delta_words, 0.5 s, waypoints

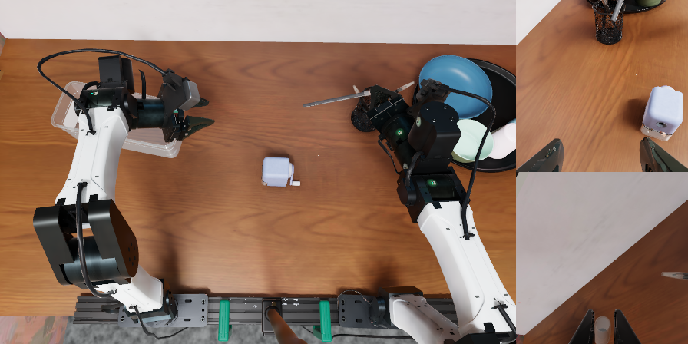R 241 609 379, -20 31 93, 64 76 -12, 10. L -104 665 363, 86 45 26, 28 1 -96, 43. Camera 895, 1 94 33, 100 -1 0

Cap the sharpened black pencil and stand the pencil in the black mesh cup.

R right 94 up 21 away 1 tipaway 13 cw 11 tipright 31 close 10 L left 1 down 8 away 3 tipnear 2 cw 1 tipright 2 open 1
